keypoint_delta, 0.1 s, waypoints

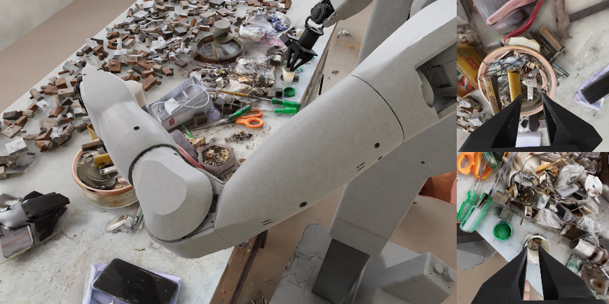R 230 843 1187, -44 88 -17, -36 0 93, 19. L -282 735 671, 3 100 2, 42 0 -91, 37. Camera 904, 0 74 67, 100 0 0

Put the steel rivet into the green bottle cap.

R504451507499500505503500497 L501500501502500494498501502
